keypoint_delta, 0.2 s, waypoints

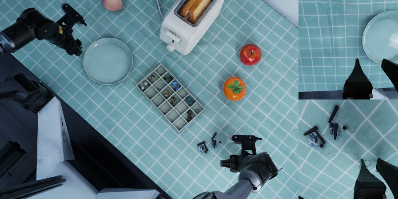R 292 1004 -29, -1 100 -1, 100 1 -2, 28. L -258 908 364, 16 97 17, 72 0 -69, 49. Camera 1030, -1 98 19, 100 1 0

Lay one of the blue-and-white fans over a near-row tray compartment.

R474472528499500512496501490 L500500500503500497497500503
